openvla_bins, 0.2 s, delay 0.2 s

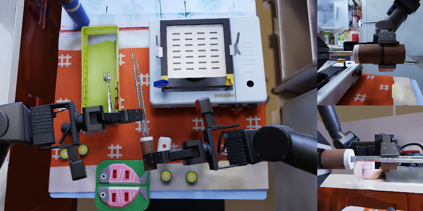R -16 125 631, -99 14 -9, -7 20 98, 30. L -55 24 647, 97 -12 21, -18 22 96, 5. Camera 843, -2 -19 -98

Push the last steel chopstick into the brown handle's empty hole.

128 128 128 128 128 128 0 128 131 128 128 128 128 0
